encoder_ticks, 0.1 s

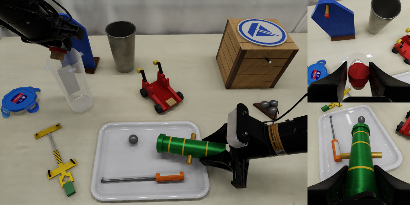R joints 5 99 -26 -91 -44 31, 232 -117 53, 16 72 -68, 97 -25 -4, 42. L joints -13 95 -74 -1 46 1, 406 212 205, 48 -10 -87, -21 -98 -1, 33. Camera 20 10 484, 63 -1 -78, 1 -100 2
2106,3178,1752,1017,1542,2404,42,1901,3127,1202,2038,2568,2055,33

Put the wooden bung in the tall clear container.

2111,3179,1751,1018,1552,2407,0,1903,3134,1203,2027,2552,2063,0
